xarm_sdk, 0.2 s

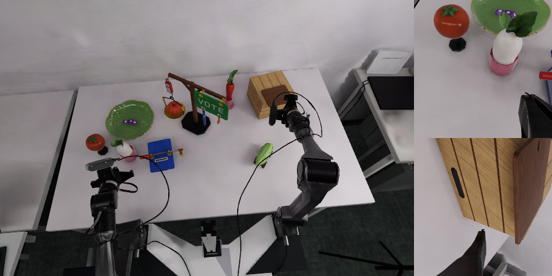R 470 -384 169, 80 -16 -58, 58 -4 82, 81. L 208 343 204, 73 18 -66, 22 -98 -2, 0. Camera -148 1 1034, 49 -1 -87, -7 -100 -3
right.set_servo_cartesian([469.6, -384.4, 169.4, 125.3, 3.1, 81.2])
right.set_gripper_position(690)
left.set_servo_cartesian([208.0, 342.7, 204.3, -178.3, -48.6, 11.3])
left.set_gripper_position(0)

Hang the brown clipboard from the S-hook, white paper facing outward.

right.set_servo_cartesian([472.3, -392.1, 163.2, 113.9, 4.0, 81.1])
right.set_gripper_position(596)
left.set_servo_cartesian([208.0, 342.7, 204.4, -178.3, -48.6, 11.3])
